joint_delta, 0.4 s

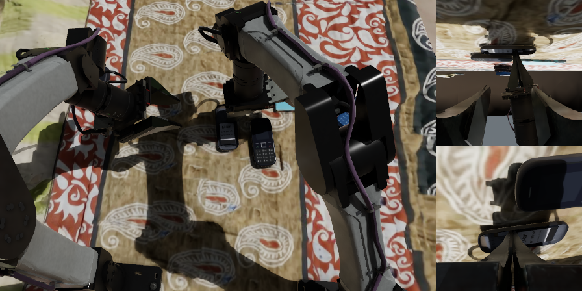R joints 29 136 114 -77 -1 110, 361 13 15, -15 -7 -99, -97 -16 16, 0. L joints 6 101 64 -51 36 -95, 327 136 85, 10 -58 -81, 98 18 0, 52. Camera 57 -2 646, 35 6 -94, 8 -100 -4

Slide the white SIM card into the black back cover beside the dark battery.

R500496532467502501500
